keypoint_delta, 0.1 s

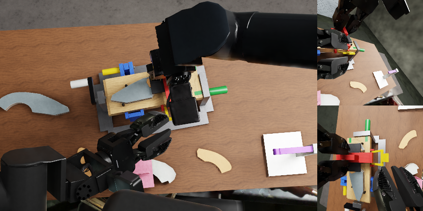R 23 873 253, -2 99 11, -98 0 -18, 14. L 14 868 127, 74 45 50, 15 61 -78, 21. Camera 1266, 0 98 20, 100 0 0

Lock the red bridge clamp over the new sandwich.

R501503499486500495514500500 L510506508498498504500505496
